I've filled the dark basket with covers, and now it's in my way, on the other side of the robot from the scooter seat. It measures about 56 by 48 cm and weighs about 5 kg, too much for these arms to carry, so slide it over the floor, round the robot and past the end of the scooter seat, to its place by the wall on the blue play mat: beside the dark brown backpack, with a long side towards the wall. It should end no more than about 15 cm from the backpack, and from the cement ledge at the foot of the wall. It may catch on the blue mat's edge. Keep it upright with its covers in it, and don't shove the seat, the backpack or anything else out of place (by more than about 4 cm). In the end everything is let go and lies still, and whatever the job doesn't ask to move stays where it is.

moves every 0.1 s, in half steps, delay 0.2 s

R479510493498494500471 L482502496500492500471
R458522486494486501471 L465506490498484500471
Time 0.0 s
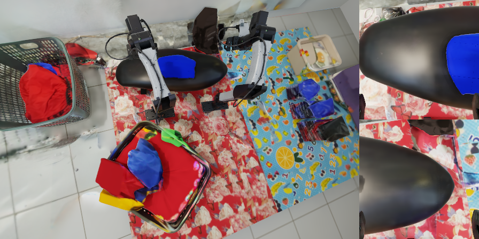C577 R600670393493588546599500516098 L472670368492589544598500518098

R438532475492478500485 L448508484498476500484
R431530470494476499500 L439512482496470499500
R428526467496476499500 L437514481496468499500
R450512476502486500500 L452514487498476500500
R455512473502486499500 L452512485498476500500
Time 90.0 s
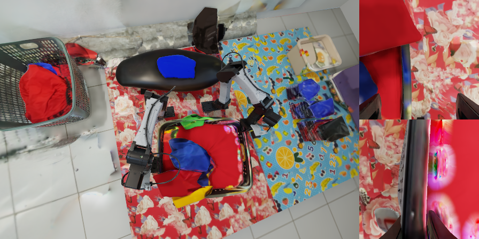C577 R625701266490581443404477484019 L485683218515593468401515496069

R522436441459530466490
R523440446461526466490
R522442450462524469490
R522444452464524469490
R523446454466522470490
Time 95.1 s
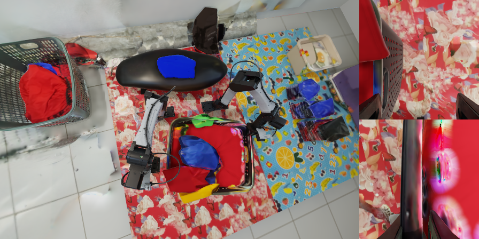C577 R643713261487579440401483498021 L485683218515593468401515496069

R544474471478514497490
R544474471478514497490
R546472472478512499490
R543472475480512499490
R500500500500500500490
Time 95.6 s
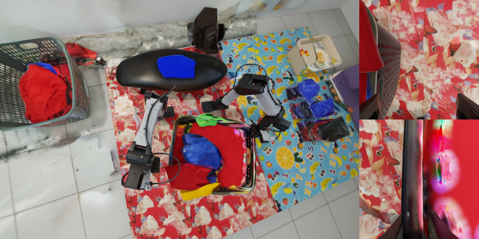C577 R649713258486578440401485504020 L485683218515593468401515496069

R500500500
R481506512
R469506517501496506490
R469508517500496508490
R471508520502496511490
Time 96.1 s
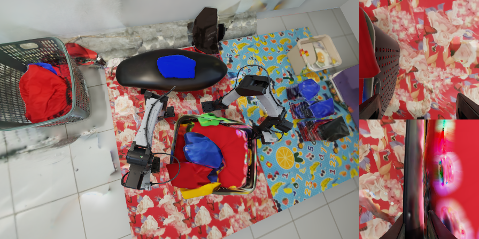C577 R652712256488579439401490506018 L485683218515593468401515496069

R471510520501494515490
R471512520503494515490
R471512520503494515490
R477508519500496516490
R485504519499498520490
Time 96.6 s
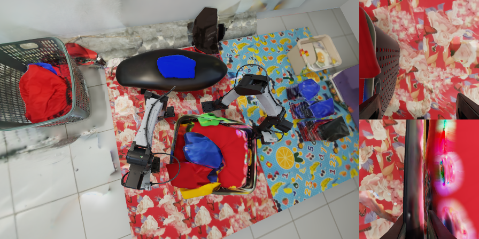C577 R652712256490579439400493506018 L485683218515593468401515496069

R492500519499500522490
R496496518498502524490
R502492517496504526490
R507486512496506528490
R508482508494506527490
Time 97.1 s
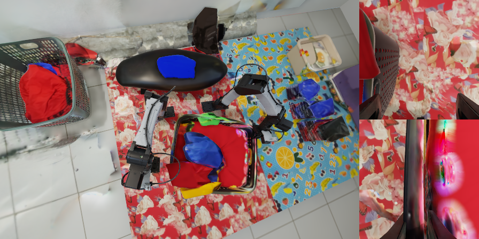C577 R652711257491578439400493506018 L485683218515593468401515496069

R500500500500500500490
R500500500500500500490
hold
hold
R506504499499500504490
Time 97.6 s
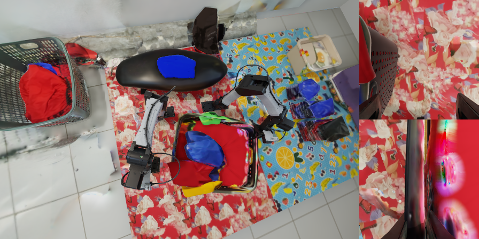C577 R655712257491579439400494507017 L485683218515593468401515496069

R515506497499500506490
R522508495498500510490
R530510493497500512490
R535512490497500514490
R539514493496500516490
R538518496498498516490
R541522499498496518490
R541524501500494518490
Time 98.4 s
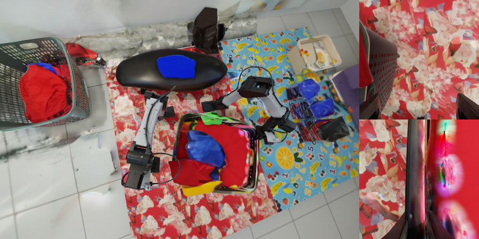C577 R657711255488578439401493510016 L485683218515593468401515496069

R543526502499492520490
R542528504501492521490
R542530504503490521490
R542530504503490521490
R545532502505488522490
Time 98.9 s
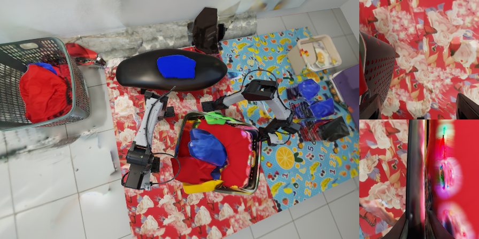C577 R662711252484576437401492515016 L485683218515593468401515496069

R545532502505488522490
R545532502506488520490
R545532502508486520490
R545532502508486520490
R547532501508486520490
